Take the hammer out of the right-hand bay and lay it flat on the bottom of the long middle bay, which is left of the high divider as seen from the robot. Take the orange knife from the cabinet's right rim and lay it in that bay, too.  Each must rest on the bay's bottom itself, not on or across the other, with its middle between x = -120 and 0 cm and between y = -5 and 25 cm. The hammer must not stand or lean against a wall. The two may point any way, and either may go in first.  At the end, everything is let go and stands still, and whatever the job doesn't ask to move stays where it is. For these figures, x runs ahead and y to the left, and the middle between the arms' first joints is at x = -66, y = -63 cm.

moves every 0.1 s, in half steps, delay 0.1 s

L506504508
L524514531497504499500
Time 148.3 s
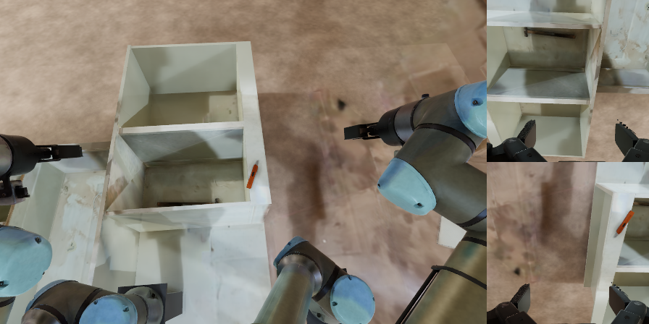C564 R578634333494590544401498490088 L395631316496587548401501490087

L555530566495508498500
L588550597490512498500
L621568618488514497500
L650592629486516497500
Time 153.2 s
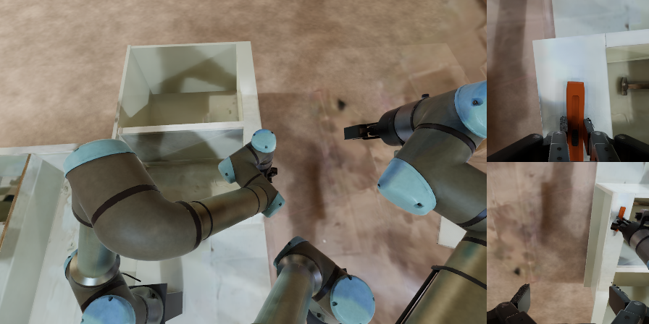C564 R578634333494590544401498490088 L517741345500600500400500502020

L463430496500502500490
L439426496500504500490
L409426491500506500490
L398430492
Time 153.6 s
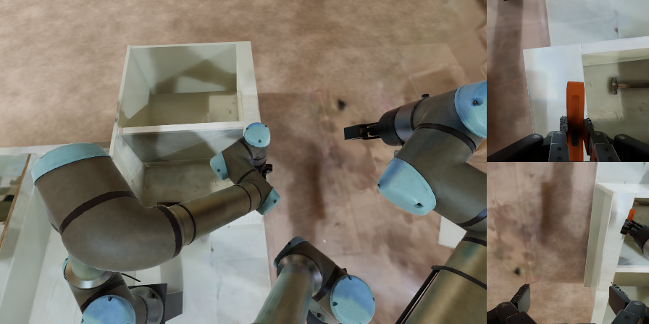C564 R578634333494590544401498490088 L506728343499600499400499504020

L391432490502506499490
L392432492502506499490
L391432490502506499490
L391432490500506500490
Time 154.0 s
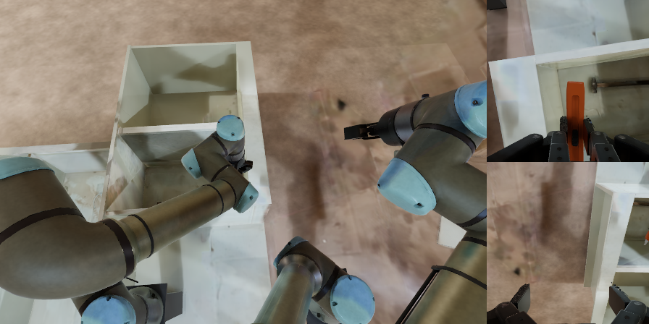C564 R578634333494590544401498490088 L486716341499600500400499508020

L391432490
L392432492500506500490
L391432490500506500490
L391432490499506498490
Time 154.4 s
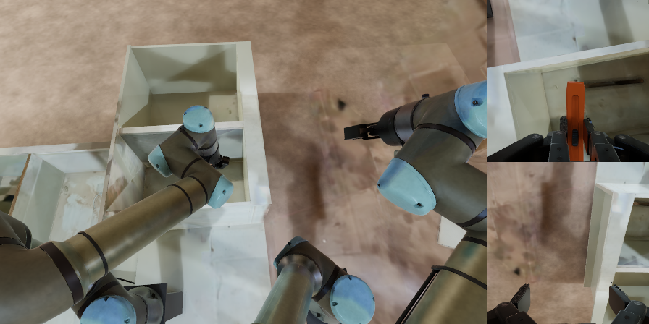C564 R578634333494590544401498490088 L466704340499600500401499512020

L391432490499506498490
L391432490
L393434490502506499490
L390432488502506499490
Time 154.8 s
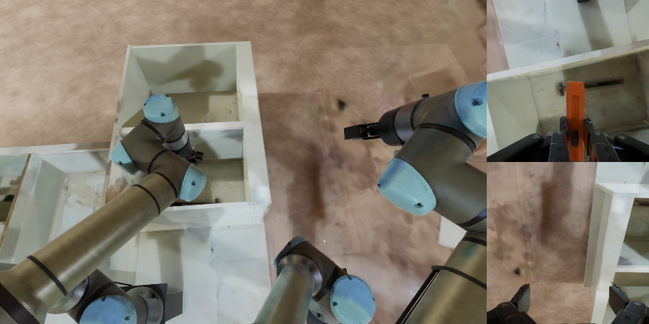C564 R578634333494590544401498490088 L446692338500600499401500515020

L391432490502506499490
L391430490500506500490
L392430492
L392430492500506500490
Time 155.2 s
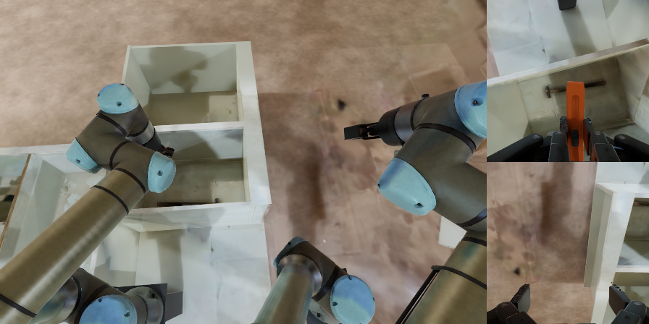C564 R578634333494590544401498490088 L429682336500600499402500518020

L392432492502506499490
L392432492502506499490
L391430490502506499490
L391430490
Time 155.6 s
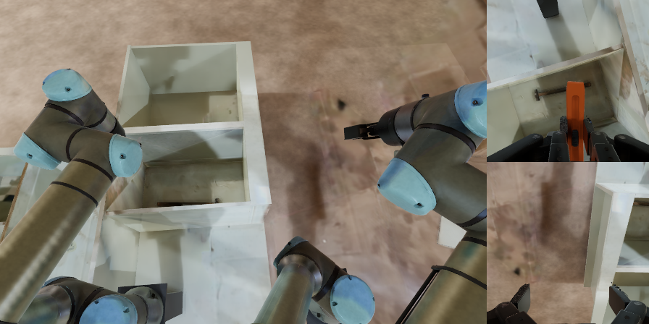C564 R578634333494590544401498490088 L406669334500600500402500522020

L432454494
L471478499
hold
hold
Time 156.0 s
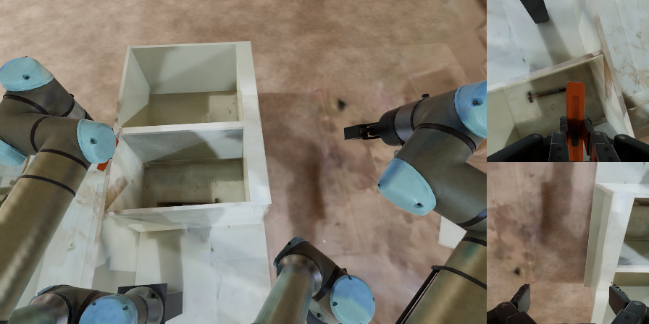C564 R578634333494590544401498490088 L400665333500600500403500522020

L498502505
L487512521
L471528543
L452546564
L431566582
L410588593
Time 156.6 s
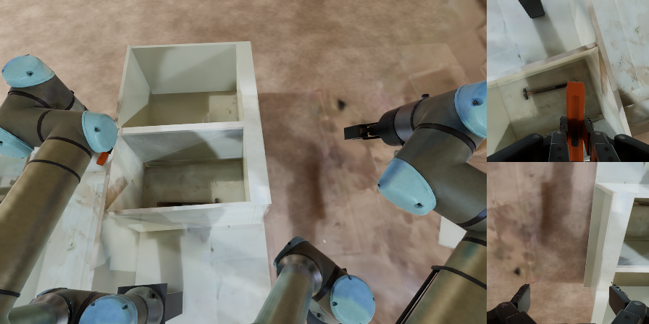C564 R578634333494590544401498490088 L393672344500600500403500522019

L386612599
L363634596
L339658587
L320680571
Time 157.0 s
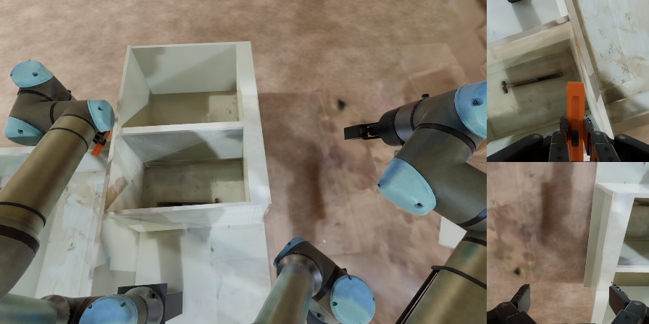C564 R578634333494590544401498490088 L365699363500600500403500522019

L304702550
L295720521
L291736490
L367654484
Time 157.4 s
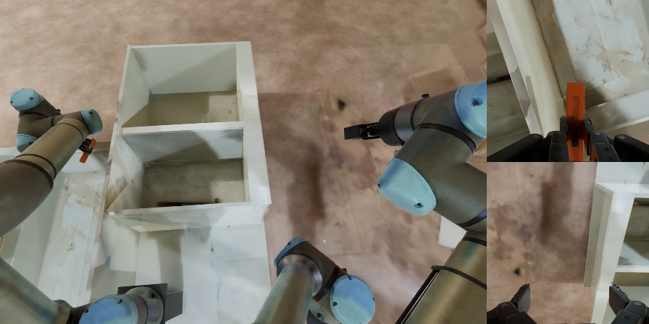C564 R578634333494590544401498490088 L329739366500600500403500522019

L371658464
L362682442
L378662444
L393658429
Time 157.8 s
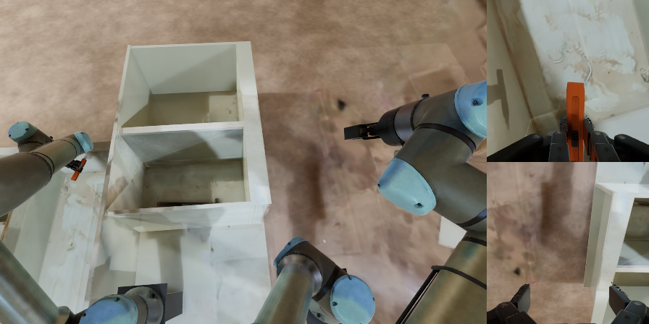C564 R578634333494590544401498490088 L307767357500600500403500522019

L393672409
L365732364
L394712361
L418690361
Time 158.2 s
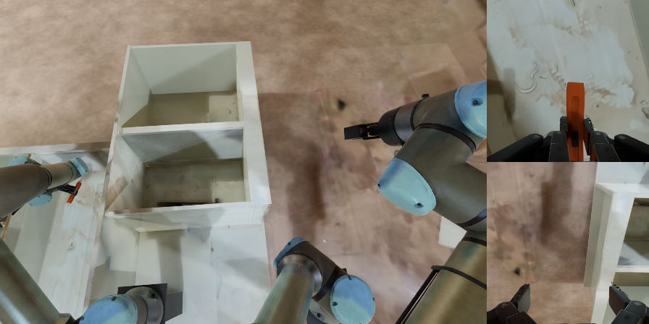C564 R578634333494590544401498490088 L289799338500600500403500522020

L441662373
L460632391
L475596417
L487558449
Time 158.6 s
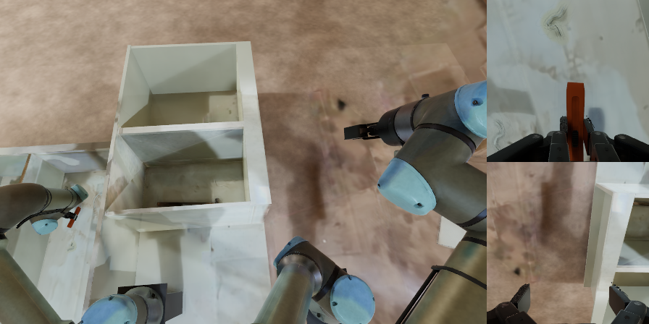C564 R578634333494590544401498490088 L280825318500600500403500522020

L494526476
L498508494
hold
hold
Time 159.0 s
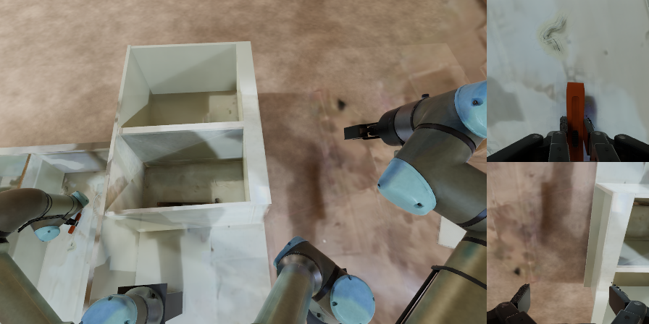C564 R578634333494590544401498490088 L280828315500600500403500522019

hold
L499510498
L499520498
L499522498
L500520500
L500514500
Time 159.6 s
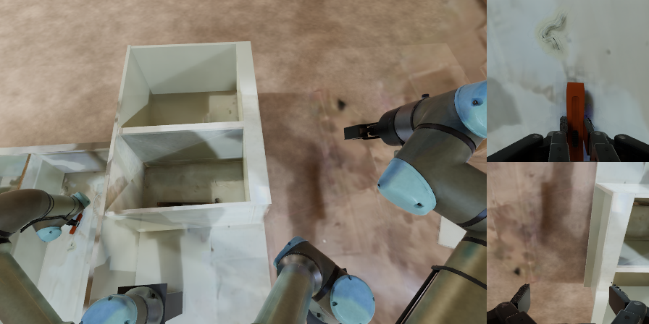C564 R578634333494590544401498490088 L280831315500600500403500522019

L500512500
L500504500500502500525
L500502500500502500525
L500500500500502500525
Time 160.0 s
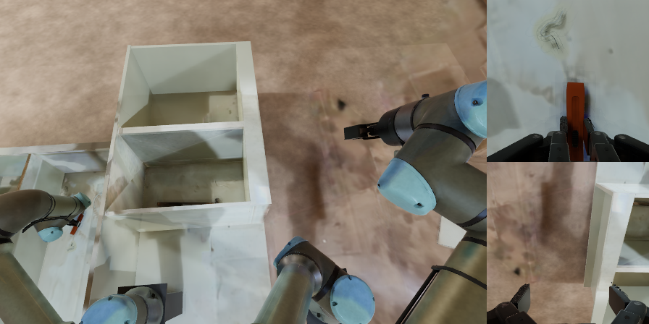C564 R578634333494590544401498490088 L280832315500600500403500523028

L500500500500500500516
L500500500500500500505
hold
hold
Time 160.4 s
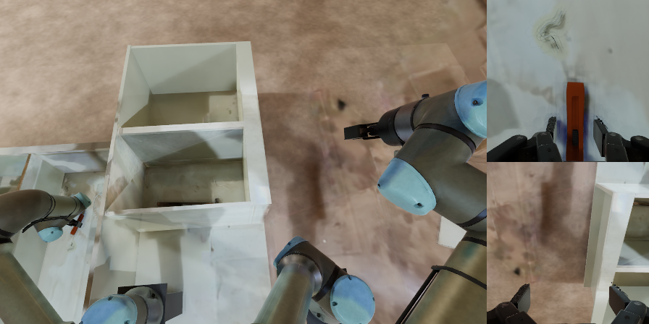C564 R578634333494590544401498490088 L280832315500600500403500523044

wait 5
L500476500
L500452500
L498414501500506500500
L496394502502512499500
L498376501502518499500
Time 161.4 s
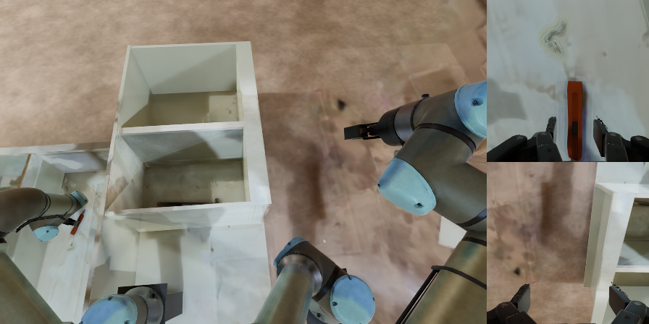C564 R578634333494590544401498490088 L280821315501600500404501527044

L501370502504518498500
L508368503504520498500
L513368505504520498500
L525372507503522497500
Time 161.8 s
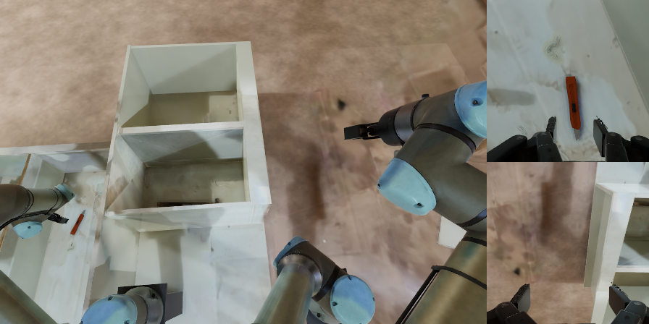C564 R578634333494590544401498490088 L281795315502600502408501539044

L531372511503522497500
L545376513503522497505
L552380515504522498505
L564388518504522498505
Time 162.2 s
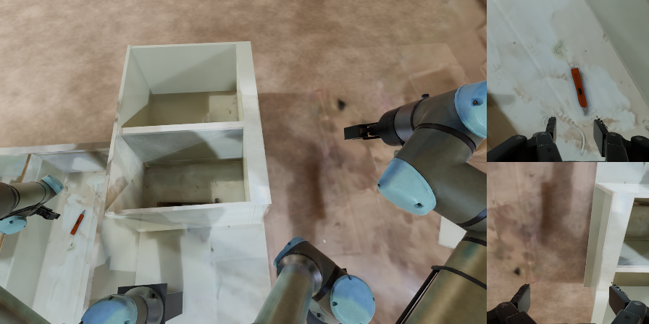C564 R578634333494590544401498490088 L290773317504600503415502552049

L570392520504522498500
L581400522504522498500
L588406521503522497500
L597414523503522497500
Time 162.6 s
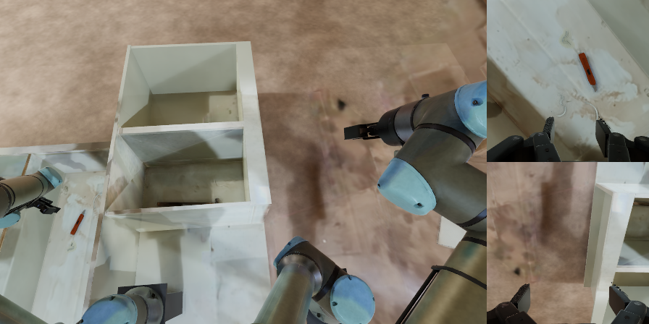C564 R578634333494590544401498490088 L302757320506600504421502562049

L600420524503520497500
L605426526504520498500
L607430526504520498500
L609430525504520498500
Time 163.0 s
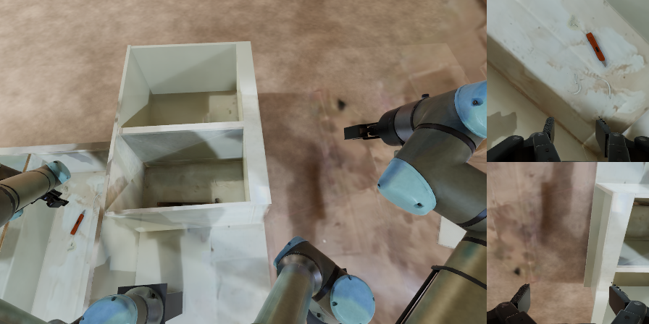C564 R578634333494590544401498490088 L321744324508600505430502571049

L609432525501520497500
L607432526501520497505
L608432528504520498505
L609432525504518498506
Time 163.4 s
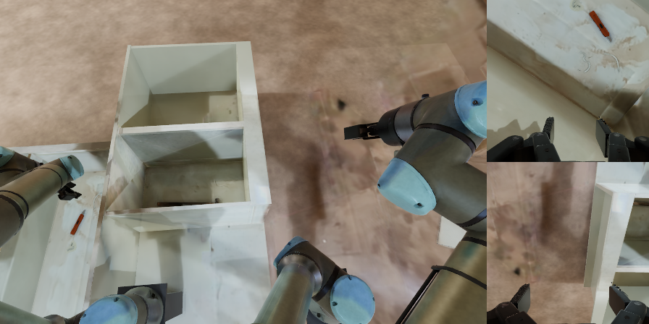C564 R578634333494590544401498490088 L340732329510599505440503580054

L609432525504518498500
L609432525501520497500
L609432525503520497500
L609432525503520497500
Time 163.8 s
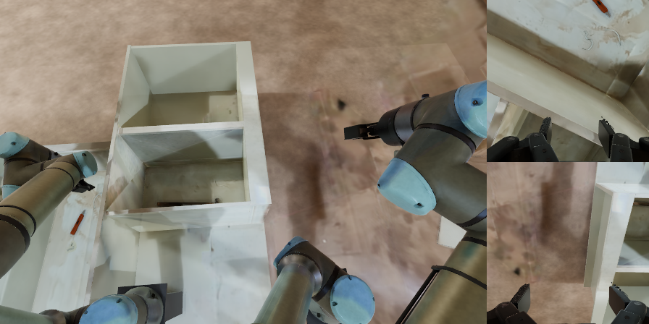C564 R578634333494590544401498490088 L360719334512599505450502587055

L608432523503518497500
L608432523504520498500
L609432525504520498500
L608432528504520498500
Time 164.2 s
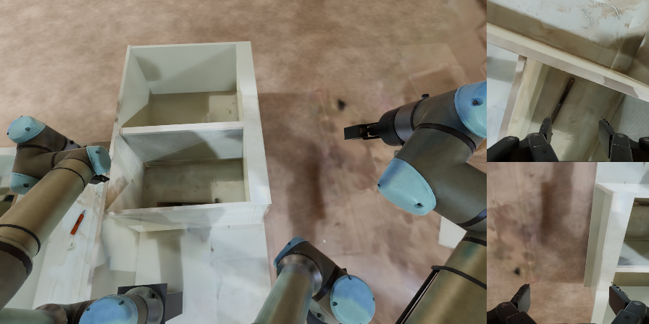C564 R578634333494590544401498490088 L381706339514599505462501593055

L608432528503518497500
L607430526503518497500
L609430525503520497500
L570454516502514499500
